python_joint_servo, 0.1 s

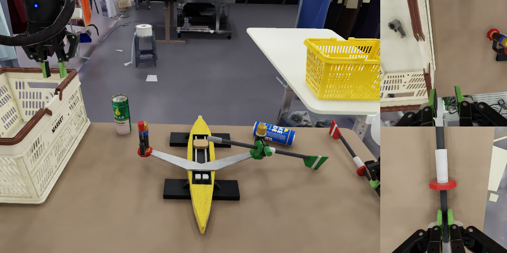R joints -1 -4 -12 -148 6 155 -21, 477 -509 31, 19 1 -98, 7 -100 0, 10. L joints -8 10 2 -82 -3 82 -10, 553 328 299, -20 -1 -98, 7 -100 0, 32. Camera -93 -8 585, 83 1 -56, 2 -100 2
right.servo_j([-0.022, -0.072, -0.201, -2.587, 0.105, 2.710, -0.367])
right.gripper.move(0.010)
left.servo_j([-0.144, 0.169, 0.027, -1.438, -0.048, 1.425, -0.169])
left.gripper.move(0.032)

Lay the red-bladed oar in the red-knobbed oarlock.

right.servo_j([-0.020, -0.149, -0.192, -2.561, 0.057, 2.601, -0.333])
right.gripper.move(0.000)
